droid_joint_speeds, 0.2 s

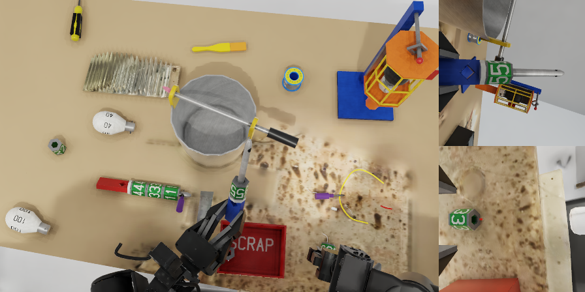R joints -34 -75 81 -138 66 -4 68, 231 -225 67, 26 -4 -97, 16 99 0, 60. L joints -1 42 -71 -111 25 -29 32, 289 -11 157, 83 -56 -1, -53 -80 29, 30. Camera 159 1 1087, 27 3 -96, 10 -99 0

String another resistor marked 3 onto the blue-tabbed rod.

[0.07, 0.21, 0.07, 0.35, 0.11, 0.07, -0.13, 0.53, 0.00, 0.00, 0.00, 0.00, 0.00, 0.00, 0.00, 1.00]
